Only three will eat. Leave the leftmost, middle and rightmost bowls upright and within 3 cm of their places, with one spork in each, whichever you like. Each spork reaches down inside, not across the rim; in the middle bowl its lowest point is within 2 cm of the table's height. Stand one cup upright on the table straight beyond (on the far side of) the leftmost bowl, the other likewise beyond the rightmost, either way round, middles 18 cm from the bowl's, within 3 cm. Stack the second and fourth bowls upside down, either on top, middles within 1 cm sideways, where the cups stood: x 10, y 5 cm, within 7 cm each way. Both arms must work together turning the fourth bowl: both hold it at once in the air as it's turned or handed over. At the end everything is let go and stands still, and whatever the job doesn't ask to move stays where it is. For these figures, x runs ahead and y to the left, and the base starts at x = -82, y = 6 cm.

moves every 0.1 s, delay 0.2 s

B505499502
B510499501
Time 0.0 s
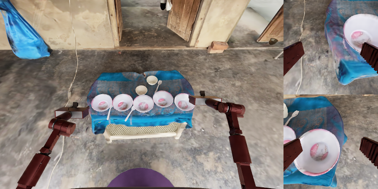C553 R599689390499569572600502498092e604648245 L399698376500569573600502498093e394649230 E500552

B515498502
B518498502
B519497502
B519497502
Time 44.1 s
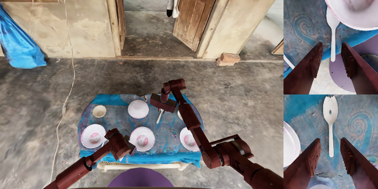C554 R533710367505599511591500458030e567635276 L473709305506599511585501448029e404651234 E500552

R502519503 L503520501
R502523503500500499500 L503523502
R502524503 L503524502499500499500
R502519503 L502520502
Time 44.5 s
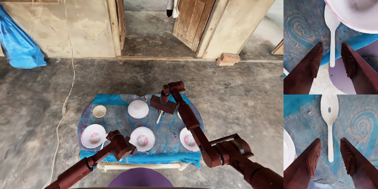C554 R534718368505599511591500458030e567634277 L474717306506599511586501448029e404651234 E500552

R501514502 L501515502
R500509501 L500509501
R501505501 L500506500
R501502501500500500471 L500502500500500500471e496499505
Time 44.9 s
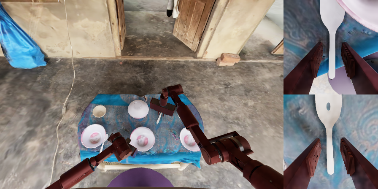C554 R534725369505599511591500458030e566633278 L474724306507599510586500448029e404651234 E500552

R500501500500500500471 L500500500500500500471e496499505
R500500500500500500493 L499500501500500501492
R500500500500500500493 L500500500500500500492
R500500500500500500493 L500500501500500500492
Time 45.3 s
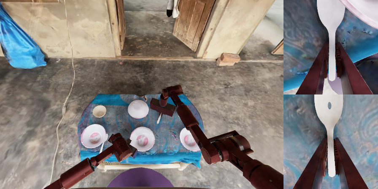C554 R534725369505599511591500458009e566633279 L475725305507599510586499448009e404651235 E500552

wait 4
R500494500 L497499500
R500489500 L495497500
R500477500 L487493501
R501466499 L481489501
R506463492499500500493 L479481501
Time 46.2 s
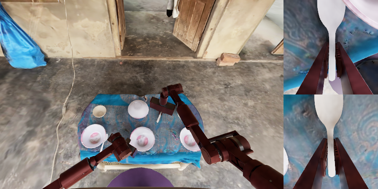C554 R533719370505599511591500458009e567633278 L472723306507599510586500448009e402651235 E500552

R510466485497500501493 L481474501
R520477471494500503493 L493468502498500501492
R527487461493500503493 L506466502496500502492
R532497453492501503493 L525474505492500505492
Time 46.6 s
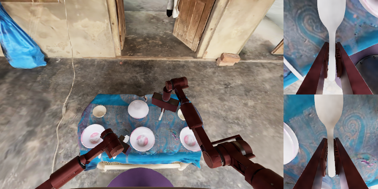C554 R538705363503600507591501459009e570637273 L464714306504600508586500449009e401650238 E500552

R534502448490501504493e528520470 L539482507488500508492
R535502447490500505493e529518470 L549489508485500509492
R536502447491500505493 L554496509484500510492
R536502447491500504493 L544497507488500507492e548465551
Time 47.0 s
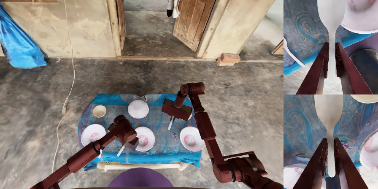C554 R552704342497600493591500458009e580645261 L479706308494599491586500449009e417645252 E500552

R535502447490500504493 L530498506491500506492e530468541
R532502453491501503493 L515499506495500504492
R528501460493501503493 L508497503
R519500473495500502493
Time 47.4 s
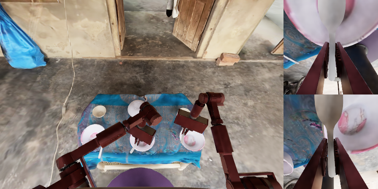C554 R567705320491598480591500458009e590650249 L493705311486596477586500449009e434635268 E500552

R511501484497500501493 Le490496513
R504500493 Le489496512
R502500498 L497500502
R500500499
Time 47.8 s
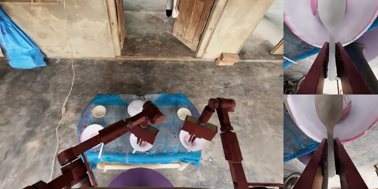C554 R572705312488596475591500458009e594651244 L493705311486596477586501449009e434633271 E500552

hold
hold
hold
hold
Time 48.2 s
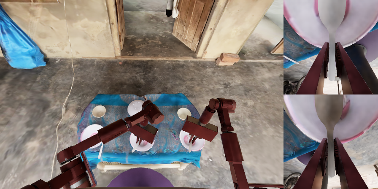C554 R572705312488596475591500458009e594651243 L494705310486596476586500449009e433632272 E500552

hold
hold
R501504501 L500504501
R502508501 L501508502
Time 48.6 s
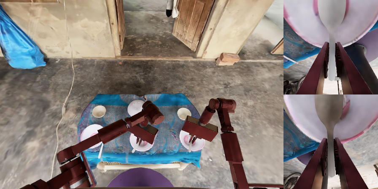C554 R572705312488596475591500458009e594651243 L494705310486596476586500449009e433632272 E500552

R504514500 L501514502
R505520500 L501519502e497494510
R504520499 L500519502e495493512
R502518499 L500516502
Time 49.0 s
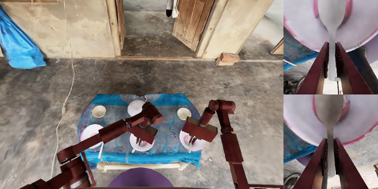C554 R573710312488596475591500458009e595651242 L495711310486596476586499449009e433632273 E500552

R501512500 L499511501
R501507500 L500506500
R500503500500499500516 L500502500499501500515e497497506
R500501500500499500516 L500501500499501500515e496497506
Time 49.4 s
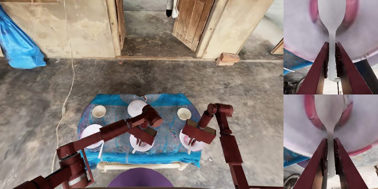C554 R574716312488596475591500458009e595651241 L494716312486596476586500450009e433630275 E500552

R500500500500500500506 L499500501500500500506
hold
hold
hold
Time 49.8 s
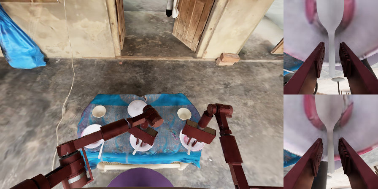C554 R574716312488596475591500458024e595651241 L494716311486596475586499449023e433629277 E500552

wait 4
R500494500 L500495500
R500489500 L500489500
R504480499502499500532 L495480499502499499500
R508471498504497499532 L489473499504498498500e470506506
R521470495511492497511 L474475497509496497500e449515499
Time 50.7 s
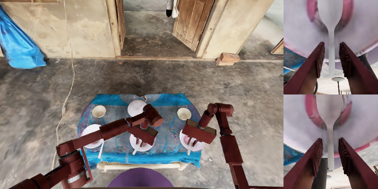C554 R575711311489596476591500459045e597651239 L494710312487596477586500449023e427631276 E500552

R532470492517489496500 L461479492513494496500
R544475486522485495500 L447489488517492495500
R550480485526482494500 L438497487519490494500
R549483484524484494500 L436501485520490493500
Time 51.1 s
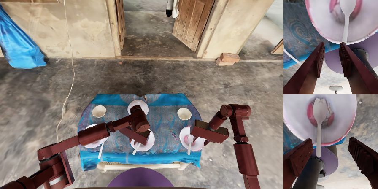C554 R587698309496600499597504475056e608650225 L480701310495600495591503458023e404638270 E500552

R541486485521486495500 L438503485520490493500
R529492487514491496500 L439509486520490494500
R519495491508495498500 L439515484520490494500e430490420
R508497498504497499500 L447519485518491494500e444484423
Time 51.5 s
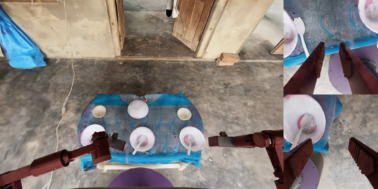C554 R605692303501596529600500496056e624643198 L454702305504596526596503474023e371642246 E500552

R502499499 L457524483514493495500
L469518489509495498500
L481512493505497499500
L493506497
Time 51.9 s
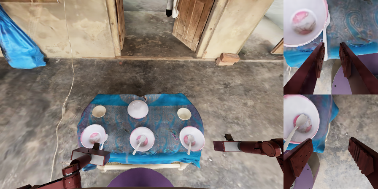C554 R607691303501595532600499499056e628639192 L435710299506588547599501485023e351636223 E500552

Le501500493
Le502501494
hold
hold
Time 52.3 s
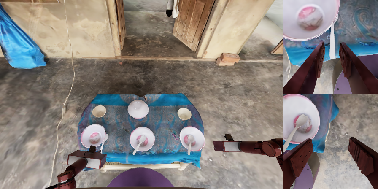C554 R607691303501595532600499499056e628639192 L433711300507587550599500487023e349634218 E500552

hold
L500503501
L500505503
L501511507
L502517510500501500500
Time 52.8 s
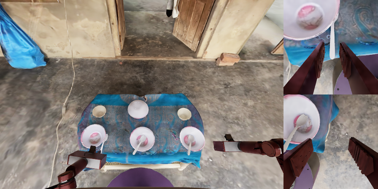C554 R607691303501595532600499499056e628639192 L433712300506587549599500487023e349635218 E500552

L502520511
L502520512e509506502
L501517510e508505501
L501512507
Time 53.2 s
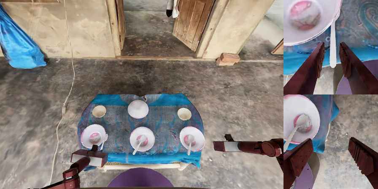C554 R607691303501595532600500499056e628639192 L434720304507587549599500486023e351636220 E500552

L501508505
L501504503
L500502502500501500477
L500501500500501500477
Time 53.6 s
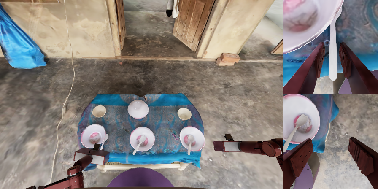C554 R607691303501595532600500499056e628639192 L434724306507587549599500486023e353638221 E500552

L500500500500500500491
L500500500500500500491
L500500500500500500491
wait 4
L503499500
L506497500
L513493499
L520489499
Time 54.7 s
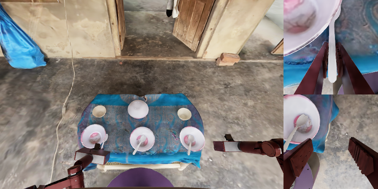C554 R607691303501595532600500499056e628639192 L435724307507587549599500485010e355639222 E500552

L521480499
L520472499
L506467501497500500491
L492465503494500501491
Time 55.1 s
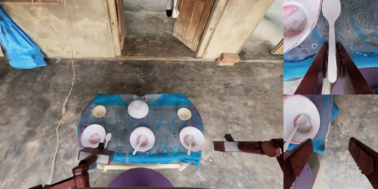C554 R607691303501595532600500499056e628639192 L443716306507587549599501485010e358640223 E500552

L472471506488500502491e494497512
L458479507482500502491e490494518
L455487508481499502491
L457494507480499503491
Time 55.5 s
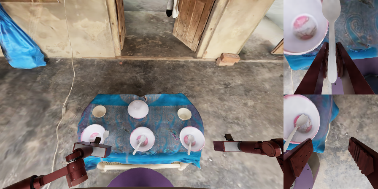C554 R607691303501595532600500499056e628639192 L433704307505595532599500485010e357640229 E500552

L469496507487500502491
L481496506493500501491
L491499502496500501491e503502502
Le505503498
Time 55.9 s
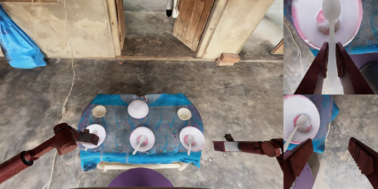C554 R607691303501595532600500499056e628639192 L420702310502599512599500485010e354637238 E500552

hold
hold
hold
L500504500
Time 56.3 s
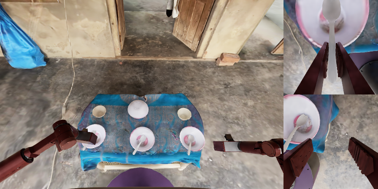C554 R607691303501595532600500499056e628639192 L419701311501599511599501485010e354637238 E500552

L500507500
L499514500
L499521499
L499521499
L500517499
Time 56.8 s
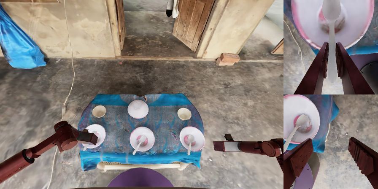C554 R607691303501595532600500499056e628639192 L418707311501599511599500485010e354638237 E500552

L500512500
L500506500
L500502500500499500514e503503495
L500501499500499500514e503502495
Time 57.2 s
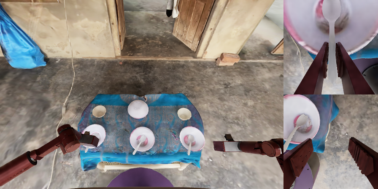C554 R607691303501595532600500499056e628639192 L418712311501599511599500485010e355638236 E500552

L501501500500500499505
L500500500
hold
hold
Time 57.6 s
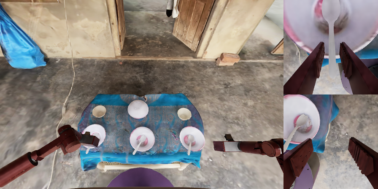C554 R607691303501595532600500499056e628639192 L419713311502599512599500485024e355639235 E500552

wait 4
L500495500
L500491500
L497482500501500500532
L493474499502499500532
L481472496504497500511
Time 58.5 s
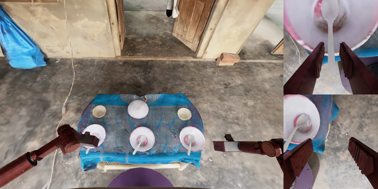C554 R607691303501595532600500499056e628639192 L418709310502599512599500485044e354638234 E500552

L471472494506496500500
L458477490508495500500
L450482488510494500500e469476447
L453487488509495500500e475476447
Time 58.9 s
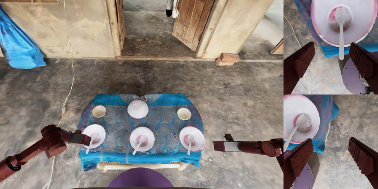C554 R607691303501595532600500499056e628639192 L407697309502598521600500491055e345632225 E500552

L461490487507495500500
L473493491504496500500
L483497494502498500500
L492498498
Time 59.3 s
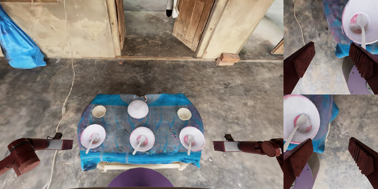C554 R606691303501595532600500499056e628639192 L389692304499595532600501498055e336623209 E500552

L498500498
hold
hold
hold
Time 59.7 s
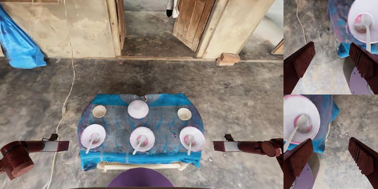C554 R607691303501595532600500499056e628639192 L388692304500595533600501499055e334620206 E500552

hold
hold
hold
hold
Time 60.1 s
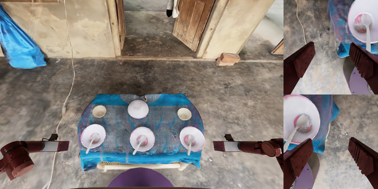C554 R607691303501595532600500499056e628639192 L388691304500595533600501499055e334620206 E500552

hold
hold
hold
hold
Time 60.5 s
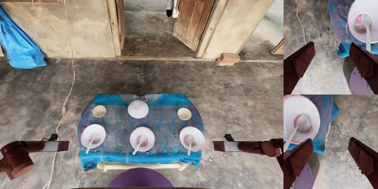C554 R607691303501595532600500499056e628639192 L388691304500595533600501499055e334620206 E500552

hold
hold
hold
hold
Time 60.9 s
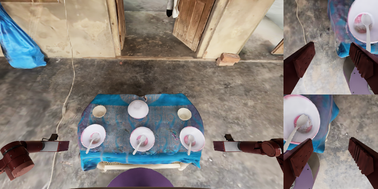C554 R607691303501595532600500499056e628639192 L388691304500595533600501499055e334620206 E500552

done
